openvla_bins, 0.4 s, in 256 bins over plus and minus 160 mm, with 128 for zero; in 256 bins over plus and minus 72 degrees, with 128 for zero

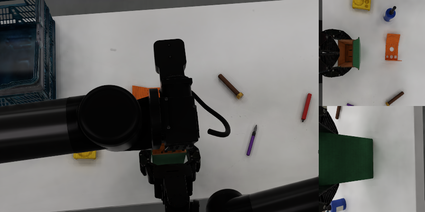R 21 102 862, -6 -45 89, -100 6 -3, 81. L 21 58 715, -1 19 98, 100 -7 3, 0. Camera 905, 0 -39 -92

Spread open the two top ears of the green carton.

128 127 127 128 128 128 165 127 131 152 128 128 128 0
